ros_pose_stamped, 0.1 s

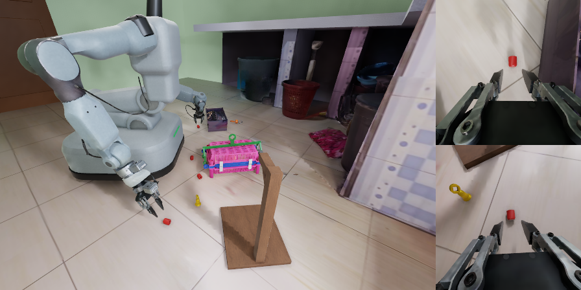R 60 -508 65, 47 -17 -87, -35 -94 0, 41. L 116 474 61, -15 47 -87, 95 30 0, 41. Camera 328 -1060 712, -2 87 -49, 100 3 0
right_pose: {position: {x: 0.0599, y: -0.5079, z: 0.0646}, orientation: {x: 0.951, y: -0.170, z: 0.255, w: 0.045}}
right_gripper: {position: 0.0413}
left_pose: {position: {x: 0.1158, y: 0.4736, z: 0.0612}, orientation: {x: -0.572, y: -0.780, z: -0.152, w: 0.207}}
left_gripper: {position: 0.0410}

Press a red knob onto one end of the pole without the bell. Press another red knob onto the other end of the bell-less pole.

right_pose: {position: {x: 0.0599, y: -0.5070, z: 0.0640}, orientation: {x: 0.951, y: -0.170, z: 0.255, w: 0.043}}
right_gripper: {position: 0.0416}
left_pose: {position: {x: 0.1178, y: 0.4784, z: 0.0641}, orientation: {x: -0.570, y: -0.780, z: -0.155, w: 0.208}}
left_gripper: {position: 0.0416}
